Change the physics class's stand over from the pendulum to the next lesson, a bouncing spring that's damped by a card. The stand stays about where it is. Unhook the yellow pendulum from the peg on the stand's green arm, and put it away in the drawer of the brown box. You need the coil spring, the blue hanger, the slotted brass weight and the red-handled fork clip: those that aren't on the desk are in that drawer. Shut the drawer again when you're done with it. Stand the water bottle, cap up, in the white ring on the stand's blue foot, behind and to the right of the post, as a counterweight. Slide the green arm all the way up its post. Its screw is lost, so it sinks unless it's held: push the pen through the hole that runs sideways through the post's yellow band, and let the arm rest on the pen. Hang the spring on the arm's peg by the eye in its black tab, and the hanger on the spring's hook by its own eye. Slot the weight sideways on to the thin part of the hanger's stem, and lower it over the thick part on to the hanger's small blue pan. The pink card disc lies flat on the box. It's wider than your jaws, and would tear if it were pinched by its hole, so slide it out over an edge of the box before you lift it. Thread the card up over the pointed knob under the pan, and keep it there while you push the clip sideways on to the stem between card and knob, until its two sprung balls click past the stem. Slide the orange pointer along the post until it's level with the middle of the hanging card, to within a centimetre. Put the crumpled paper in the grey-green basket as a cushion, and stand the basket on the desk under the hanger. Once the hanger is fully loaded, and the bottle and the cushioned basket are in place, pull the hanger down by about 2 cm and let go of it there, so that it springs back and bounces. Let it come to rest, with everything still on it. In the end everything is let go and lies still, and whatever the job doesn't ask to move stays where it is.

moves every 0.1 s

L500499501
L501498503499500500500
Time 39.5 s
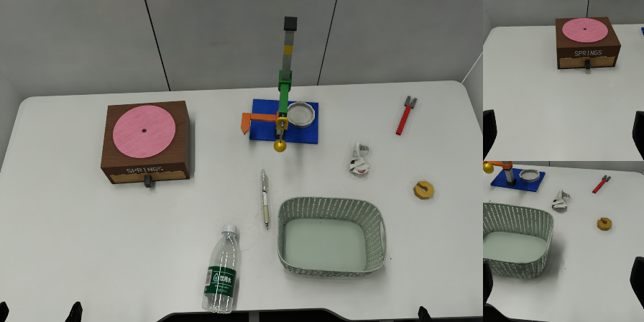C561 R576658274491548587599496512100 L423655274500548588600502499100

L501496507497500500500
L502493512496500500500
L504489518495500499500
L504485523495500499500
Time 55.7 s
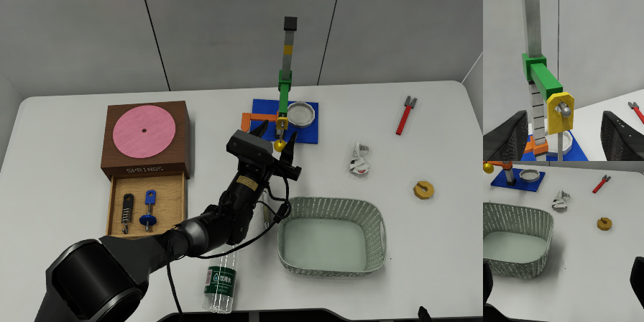C561 R576658274491548587599496512100 L517667359546508589589500454051

L505506514
L504505510
L503504509
L501504506
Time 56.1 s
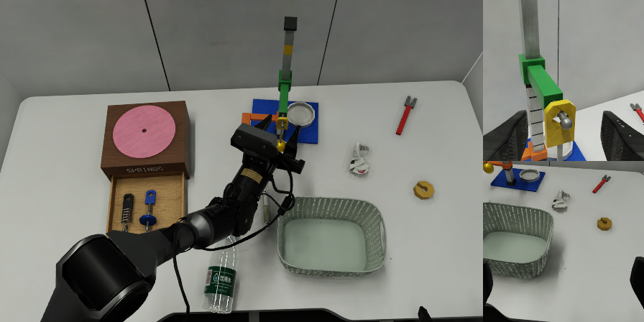C561 R576658274491548587599496512100 L518668362546509589589500454051

L499504504
L499503502
L499503502
L499503501499500501492
L499503501499500501492
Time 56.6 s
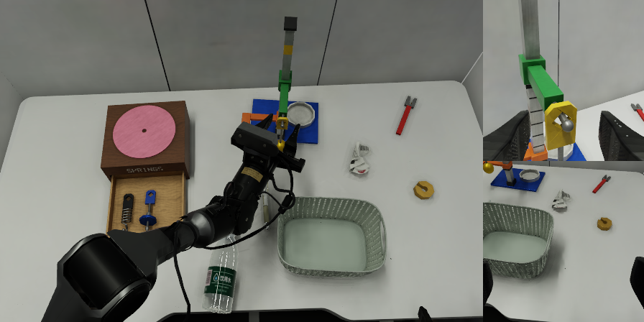C561 R576658274491548587599496512100 L518668363546509589589500454047

L499503501499501501485
L499503501499501501485
L498503501499500501485
L498503501499500501485
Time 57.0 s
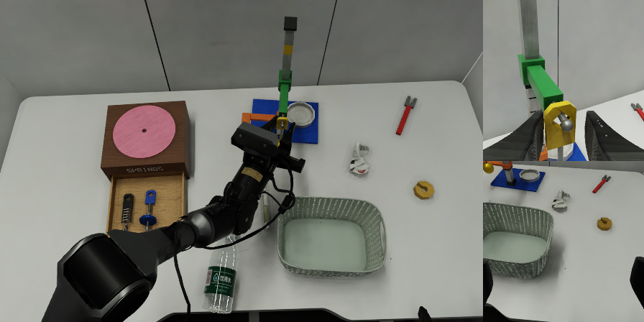C561 R576658274491548587599496512100 L518668363546509589589500454025

L498503501499500501485
L500503500499501501487
L500503500499501501492
L500503500499501501492
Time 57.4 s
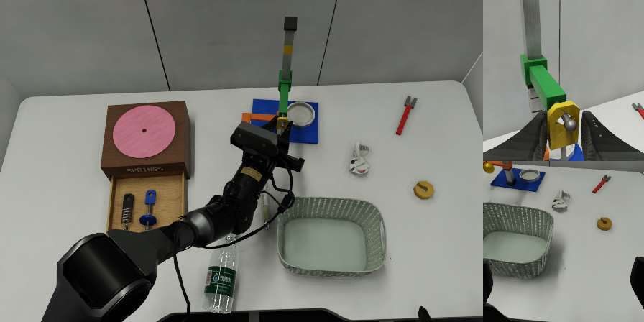C561 R576658274491548587599496512100 L518668363545509589589500454022

L500501499499501501492
L499500498
L499500494
L499501490
L498501484
L498500481
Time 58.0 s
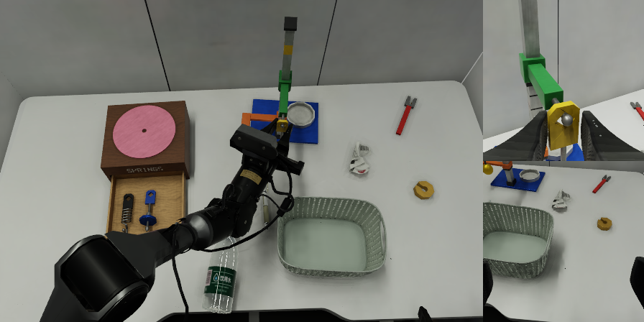C561 R576658274491548587599496512100 L518668361546509588589500454022

L498499479
L498497480
L498497481
L497495486
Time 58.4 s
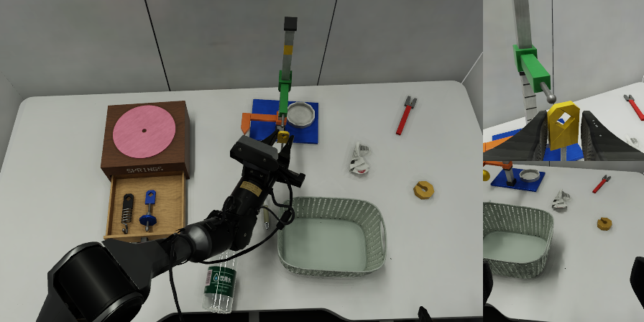C561 R576658274491548587599496512100 L518669355546511588588500453022

L496492491
L496491492
L496491491
L496491489
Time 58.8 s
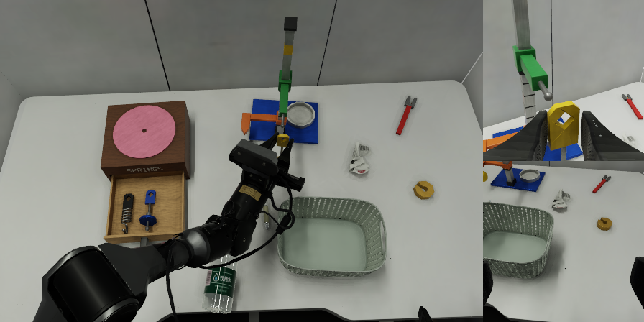C561 R576658274491548587599496512100 L518668353546511588588500453022

L496491490
L496492493
L497493496
L497494497
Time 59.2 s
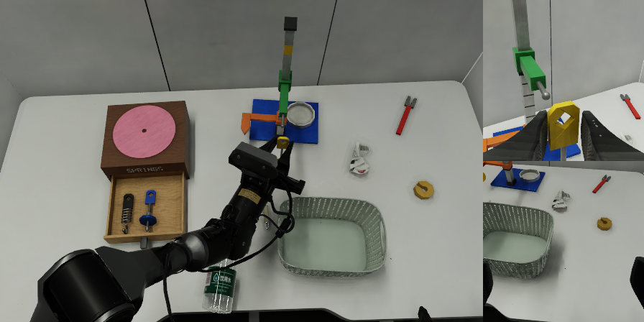C561 R576658274491548587599496512100 L517667351546511588588501453022

L497495497
L497495497
L497495498
L497494498
L497494498
L497494498
L497494498
L497494498
L498495498
L499498499
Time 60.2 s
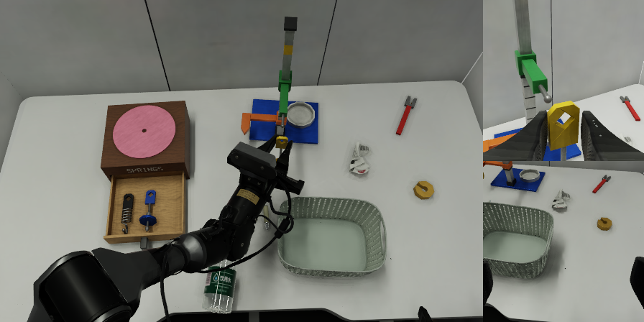C561 R576658274491548587599496512100 L517666351546510588589500454022

hold
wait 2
L495508503495499502490
L490515506490499504490
L483526509484499506490
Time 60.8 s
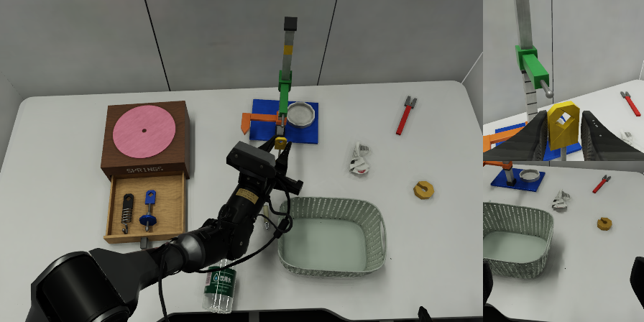C561 R576658274491548587599496512100 L516668351546515588589500454022

L477534510479499507490
L474537508477499506490
L473537505475500506490
L475535501475501505490
